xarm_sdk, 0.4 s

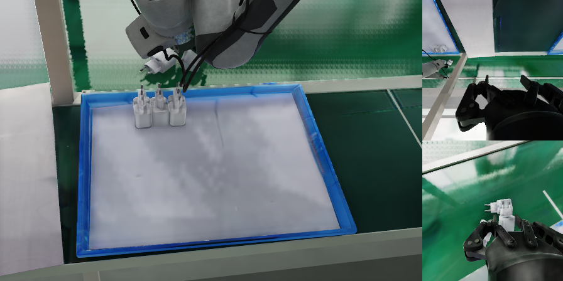R 651 -132 25, 53 -28 -80, -44 -90 3, 54. L 352 435 404, 50 0 -87, 1 100 0, 88. Camera -241 30 706, 67 -17 -72, -16 -98 8
right.set_servo_cartesian([651.3, -132.3, 25.4, 177.9, -36.7, -24.9])
right.set_gripper_position(526)
left.set_servo_cartesian([351.8, 435.2, 403.9, 180.0, 29.7, 179.6])
left.set_gripper_position(849)

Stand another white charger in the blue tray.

right.set_servo_cartesian([644.0, -132.0, 23.7, 178.6, -36.2, -24.3])
right.set_gripper_position(525)
left.set_gripper_position(850)
